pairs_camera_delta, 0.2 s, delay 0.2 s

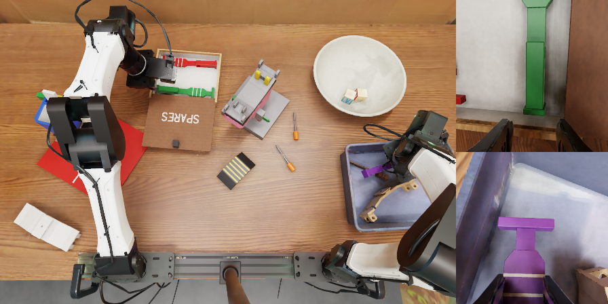R 475 25 791, 45 11 89, 33 90 -27, 28. L -213 -204 849, 22 18 96, -8 98 -17, 28. Camera 816, 1 -30 -95

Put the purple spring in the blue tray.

R: position x=-6 y=+7 z=+10 rotation rx=+0.3 ry=-1.7 rz=+0.0 grip=-28 | L: grip=-1
